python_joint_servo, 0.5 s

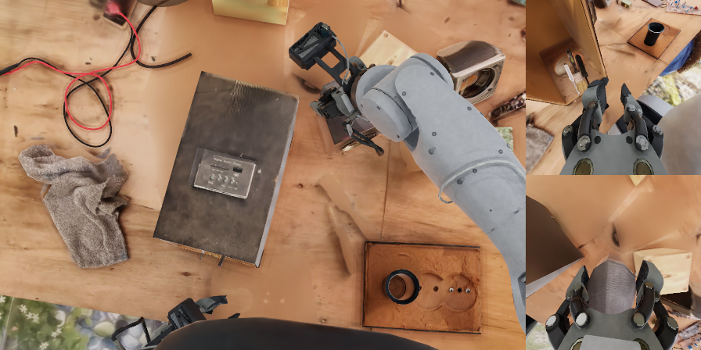R joints -20 -68 11 -67 -28 -6 54, 538 -46 116, 29 34 -89, 78 -62 2, 87. L joints 139 -57 -65 -124 97 -1 4, 150 69 128, 65 -61 -44, -69 -72 -2, 20. Camera 207 21 1054, 17 3 -98, 16 -99 0
right.servo_j([-0.356, -1.179, 0.197, -1.174, -0.490, -0.099, 0.940])
right.gripper.move(0.087)
left.servo_j([2.421, -0.995, -1.140, -2.171, 1.695, -0.011, 0.072])
left.gripper.move(0.020)

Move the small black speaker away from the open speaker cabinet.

right.servo_j([-0.507, -0.845, 0.307, -1.539, -0.498, 0.146, 0.967])
right.gripper.move(0.046)
left.servo_j([1.961, -1.144, -0.888, -2.237, 1.707, -0.475, -0.527])
left.gripper.move(0.021)
